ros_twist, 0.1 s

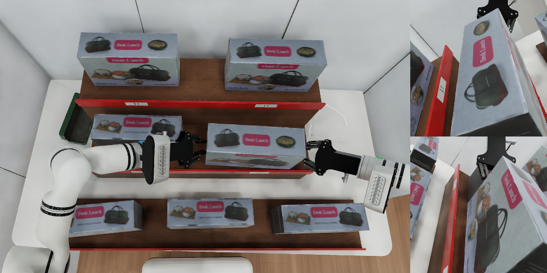R 383 -264 248, 39 79 -47, 81 -5 59, 23. L 397 0 247, 30 -77 -56, -85 4 -52, 23. Camera 161 13 955, 35 -3 -94, 0 -100 3

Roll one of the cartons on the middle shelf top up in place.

right_twist: {linear: {x: 0.068, y: -0.066, z: -0.074}, angular: {x: -0.29, y: 0.01, z: -0.28}}
right_gripper: {position: 0.024}
left_twist: {linear: {x: 0.071, y: -0.080, z: -0.065}, angular: {x: 0.41, y: -0.05, z: 0.20}}
left_gripper: {position: 0.023}
